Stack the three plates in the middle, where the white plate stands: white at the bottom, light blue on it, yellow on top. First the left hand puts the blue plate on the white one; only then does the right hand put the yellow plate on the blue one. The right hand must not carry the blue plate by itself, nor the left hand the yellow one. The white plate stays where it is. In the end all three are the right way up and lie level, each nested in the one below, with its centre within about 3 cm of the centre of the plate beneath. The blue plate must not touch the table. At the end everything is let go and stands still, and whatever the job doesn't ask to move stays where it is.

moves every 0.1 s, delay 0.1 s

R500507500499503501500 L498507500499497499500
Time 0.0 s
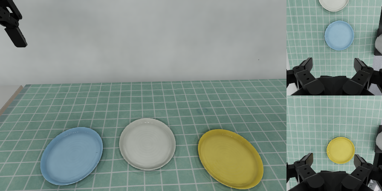C545 R584544312501600500502500400085e585458194 L436541311500600500501500400085e435459193

R501514500497507502500 L496514501497493498500
R502525501495512503491 L493527502495488497491
R502531502495515503491 L492533504494485496491
R500521502497509502494 L495523502497491497494
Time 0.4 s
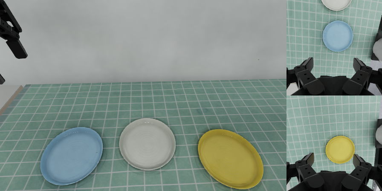C545 R585553312497600494486494401076e584456199 L434550311504600494517493402076e435457197

R500521501497509503494 L495521502497491497494
R500524500495514504494 L494524501496486497494
R502522501496510503500 L494523501496490497500
R502523503496509502494 L494524504496491497494
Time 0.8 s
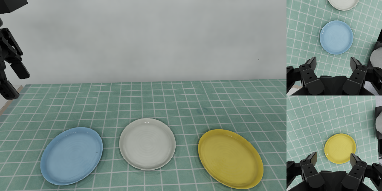C545 R586563312491599489472487405070e584453208 L431560311509599490531487406070e436454206

R500523501495514503494 L495525502495486497494
R501521500496510503500 L493522502496490497500
R502523503497509503493 L493524504497491497493
R500524501496513503493 L495524502496486496493
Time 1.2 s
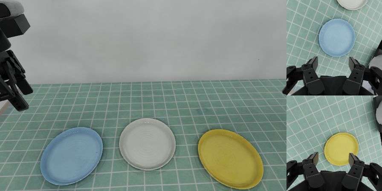C545 R586570312486598486457481412061e584451217 L429568312515598486545481413062e435451217

R501522500496510502500 L494522501496490497500
R501524503496510502494 L494526503496491498494
R500523502495514504494 L495525504495486497494
R501521501496509503500 L494522502497490497500
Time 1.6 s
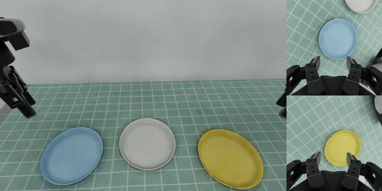C545 R586580311478596482442472423051e585450226 L427579312522596482560473424051e433451226

R503524502497509503494 L492524503497491497494
R499523502496514503494 L495524504495486497494
R501520501496510503500 L494522502496490497500
R502524502496509502494 L493526504496491497494
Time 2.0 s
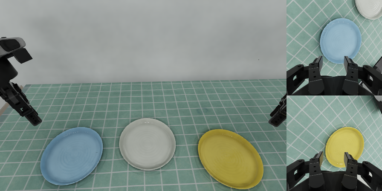C545 R587591311472594480433466434045e587451238 L423590312528594480569466436045e431451238

R499521503496512503494 L495522503496487497494
R501521501497510503500 L494521502496490497500
R502520502497508502494 L494520503498493498494
R500513503498508502494 L498514504498492498494
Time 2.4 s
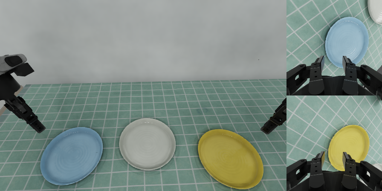C545 R587598312466592480425460447037e589452248 L422598313535592480576460448037e428454250

R500515501497507502500 L496516501497492498500
R501514501498506502500 L495515502497494498500
R501510502498505502500 L497510504499495498500
R501505502 L498505502
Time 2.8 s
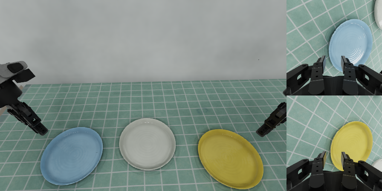C545 R587604312462590480421457456033e590454254 L420603314539590481580457458033e427456256

R501505501500502500500 L499505500500498499500
R500505502500503501500 L499506501499497500500
R500508500499503501500 L498508501498497499500
R500508500498503501500 L497509501499497499500
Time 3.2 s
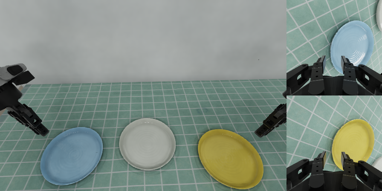C545 R587606312460589480420455459033e590455257 L420606314540590481581456461033e426457258

R501507502499503501500 L497507502499497499500
R500504502 L499504501
R500502501
hold
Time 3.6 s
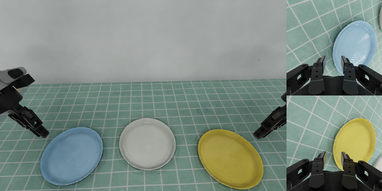C545 R587608312459589480420454462033e591456259 L419607314541589481581455463033e425458261

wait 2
L503507499500499500495
L505514497500499499495
L507518496500500500493
L507517497
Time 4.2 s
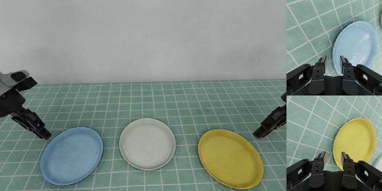C545 R587608312459589481420454462033e591456259 L421612313542589481581454464027e425459264

L506512499501500500494
L504510498
L501506498
L501503499
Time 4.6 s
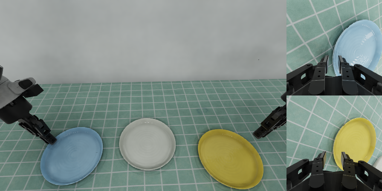C545 R587608312459589481420454462033e591456259 L423616312542589481581454464021e425461267

L501502500500500500479
L501503500500500500479
L500502500500500500482
L499501500501500500493
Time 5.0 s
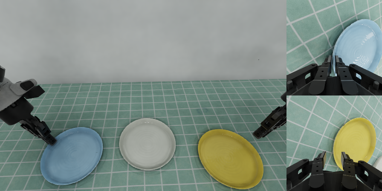C545 R587608312459589481420454462033e591456259 L423616312542589481581454464006e425461268

L499497500500500501494
L500494500500500501494
L504485501500501501494
L509478500
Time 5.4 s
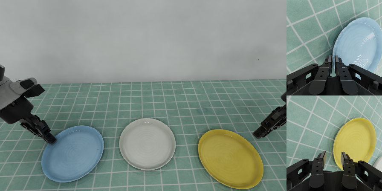C545 R587608312459589481420454462033e591456259 L424614313542589481581455464006e426460265

L509479500
L506486499
L502496498
hold
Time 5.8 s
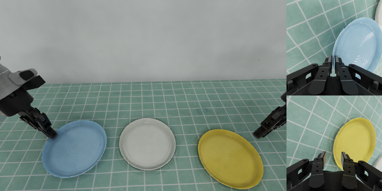C545 R587608312459589481420454462033e591456259 L427608313541589481581455463006e428457260

hold
hold
hold
hold
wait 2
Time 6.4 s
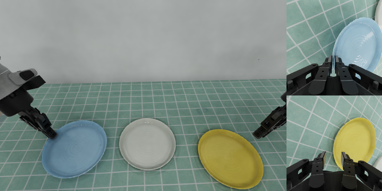C545 R587608312459589481420454462033e591456259 L427608313541589481581455463006e428457259

hold
L509498501
L518495503
L531493505501500499494
L535493506
L533495505
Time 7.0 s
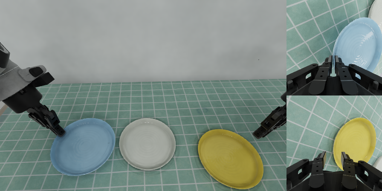C545 R587608312459589481420454462033e591456259 L437605314542589481581454463006e431456257

L533497506
L534499506
L534500505
L534501506
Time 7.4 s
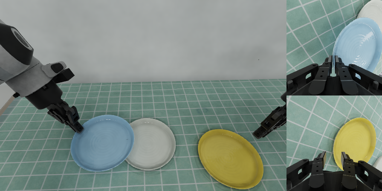C545 R587608312459589481420454462033e591456259 L451604316542589481581454463006e435455257

L534502506
L534503507
L534504507
L534503507
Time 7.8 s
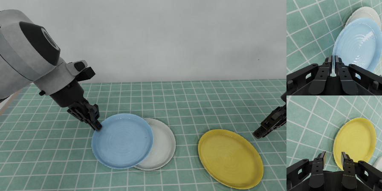C545 R587608312459589481420454462033e591456259 L465605318542589481581454463006e438456258

L532503507
L526506506
L519509505
L516509504
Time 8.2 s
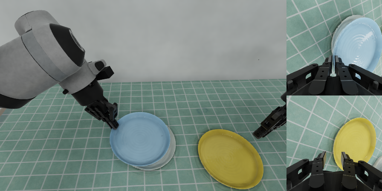C545 R587608312459589481420454462033e591456259 L476607320542589481581454463006e441458261

L514507503
L509507503
L503509502
L502510502
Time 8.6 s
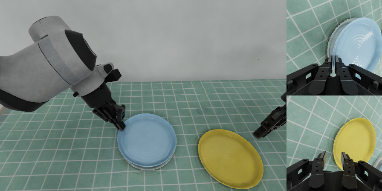C545 R587608312459589481420454462033e591456259 L480609320542589481581454463006e443459264

L503508502
L503505502
L502506501
L501508501
